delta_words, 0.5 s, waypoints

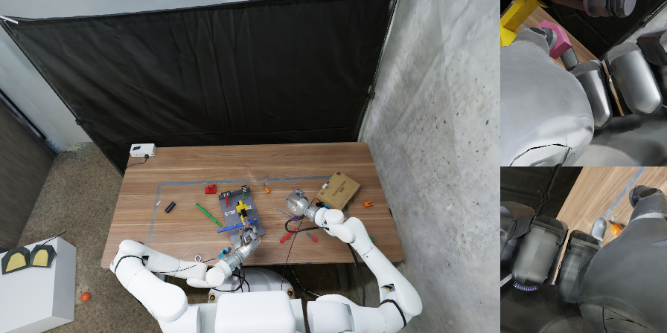R 209 1180 632, 26 44 86, 96 -3 -27, 36, tips -43 -142 232, -41 -187 234, -13 -144 130, 6 -146 130, 25 -150 123. L -32 1235 509, -9 0 100, 100 -1 9, 9, tips -31 153 231, -33 169 231, -12 143 138, 9 144 134, 28 149 125. Camera 1391, -1 83 56, 100 2 0

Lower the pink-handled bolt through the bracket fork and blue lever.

R right 0 tipaway 0 open 3t500500500i500500500 L left 5 up 1 away 14 tipaway 0 close 9t500499500i500500500r500500500l500500500
